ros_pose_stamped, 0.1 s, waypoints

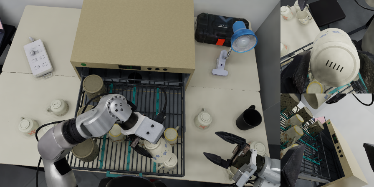R 220 -218 298, 34 94 1, 53 -19 83, 80. L 201 -53 322, -38 -64 -67, -87 50 2, 59. Camera 78 -20 958, 40 3 -92, 7 -100 0
right_pose: {position: {x: 0.2195, y: -0.2178, z: 0.2975}, orientation: {x: -0.320, y: -0.628, z: -0.704, w: 0.091}}
right_gripper: {position: 0.0802}
left_pose: {position: {x: 0.2012, y: -0.0529, z: 0.3224}, orientation: {x: 0.461, y: -0.788, z: 0.198, w: 0.358}}
left_gripper: {position: 0.0592}

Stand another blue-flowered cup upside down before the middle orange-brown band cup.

right_pose: {position: {x: 0.2221, y: -0.2441, z: 0.2634}, orientation: {x: -0.390, y: -0.687, z: -0.610, w: 0.063}}
right_gripper: {position: 0.0812}
left_pose: {position: {x: 0.1960, y: -0.0388, z: 0.2689}, orientation: {x: 0.435, y: -0.854, z: 0.139, w: 0.248}}
left_gripper: {position: 0.0391}
